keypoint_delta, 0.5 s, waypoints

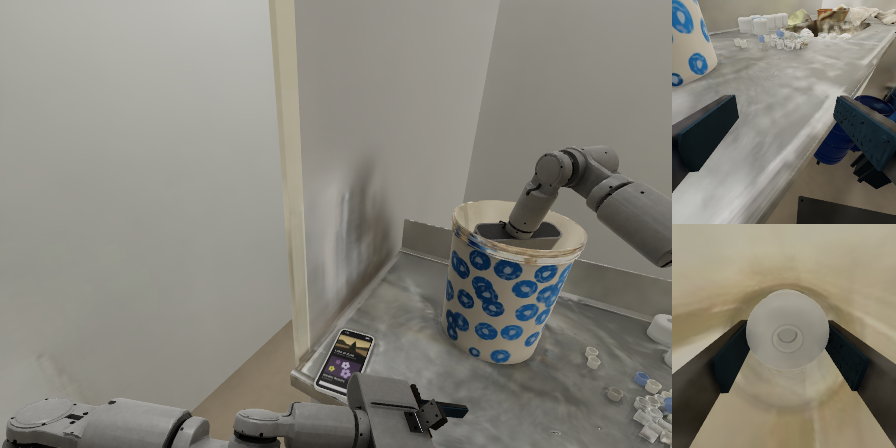R 344 444 598, -2 96 30, 100 0 8, 56. L 201 488 289, 93 34 14, 15 1 -99, 78. Base. Camera 666, 0 43 90, 100 0 0

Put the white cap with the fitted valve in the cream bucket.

R499543503483494518515494521 L500500500500500496499500505 B500500500
